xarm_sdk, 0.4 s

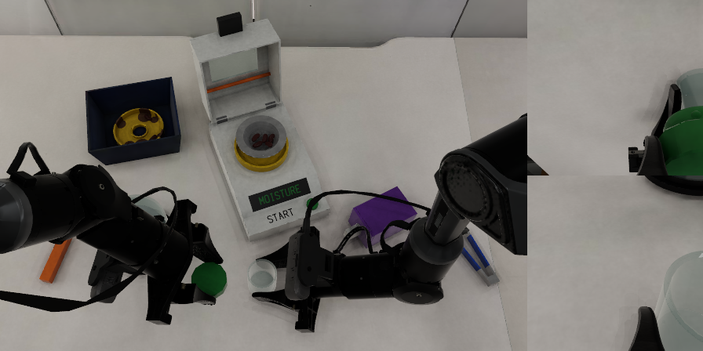R 215 11 17, 8 86 -50, 100 -9 -1, 42. L 187 82 110, -6 -49 -87, 99 -12 0, 45. Camera 3 7 713, 49 1 -87, 1 -100 0
right.set_servo_cartesian([214.9, 11.2, 17.4, -179.3, -60.0, 84.1])
right.set_gripper_position(356)
left.set_servo_cartesian([187.3, 81.5, 110.4, -179.9, 29.4, 82.9])
left.set_gripper_position(385)

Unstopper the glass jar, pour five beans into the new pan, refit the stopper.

right.set_gripper_position(0)
left.set_servo_cartesian([201.4, 47.2, 107.5, -180.0, 29.4, 82.7])
left.set_gripper_position(0)
